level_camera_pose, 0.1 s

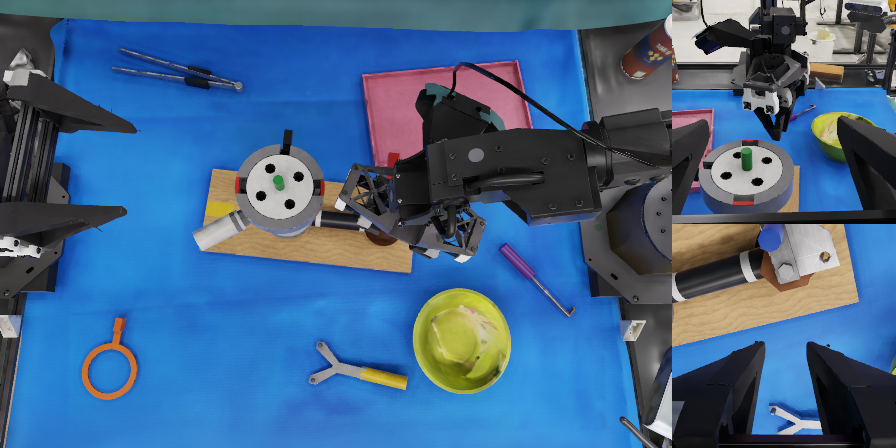R 86 536 111, -6 100 1, 92 6 -39, 23. L -172 365 124, 100 1 -2, -2 -3 -100, 67. Camera 668, 3 98 21, 100 -3 0
R521634278494600501592506461023 L457591281600501498498497400067

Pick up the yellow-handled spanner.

R522636272492600503598509481024
